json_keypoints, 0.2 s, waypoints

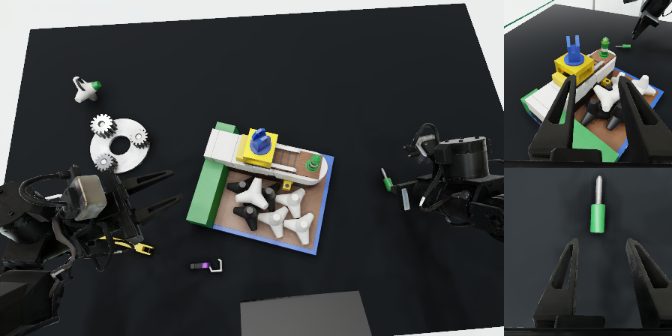R 364 -282 62, 40 6 -91, 16 -99 1, 36. L 352 157 226, 38 -92 -10, -93 -38 -2, 32. Camera 230 41 677, 30 -2 -95, -7 -100 0
{"right": {"points": [316.3, -289.2, 172.1, 359.8, -254.2, 62.2, 368.8, -309.7, 62.5]}, "left": {"points": [307.3, 267.6, 238.2, 328.2, 147.2, 225.3, 376.7, 166.9, 226.2]}}

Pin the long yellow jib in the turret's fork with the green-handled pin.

{"right": {"points": [318.1, -287.9, 163.6, 359.8, -253.5, 52.9, 368.9, -308.9, 53.3]}, "left": {"points": [300.7, 270.7, 243.2, 321.9, 150.3, 230.6, 370.5, 170.2, 231.6]}}
